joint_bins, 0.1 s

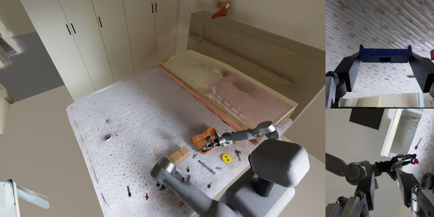R joints 0 33 -82 72 117 -11 -72, 441 -130 258, 17 99 4, 40 -3 -91, 33. L joints -41 -74 134 -107 -13 42 8, 471 247 93, 51 17 -84, -55 82 -17, 62. Camera 41 520 1495, 56 -40 -73, -58 -81 0

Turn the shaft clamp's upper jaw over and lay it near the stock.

128 128 128 128 128 128 128 99 134 115 139 130 112 128 116 122
